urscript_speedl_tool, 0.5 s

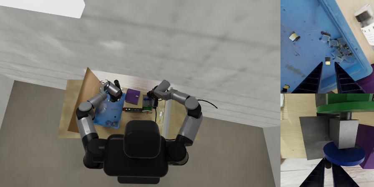R 108 1272 364, -17 99 0, -99 -17 4, 17. L -193 1339 360, 0 100 0, 71 0 71, 29. Camera 1362, 1 95 30, 100 -1 0

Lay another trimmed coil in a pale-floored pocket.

speedl(in_tool([0.000, 0.000, 0.000, 0.00, 0.00, 0.00]), a=5) # right
rq_move(255) # right
speedl(in_tool([-0.002, -0.002, -0.027, 0.00, 0.00, 0.00]), a=5) # left
rq_move(255) # left
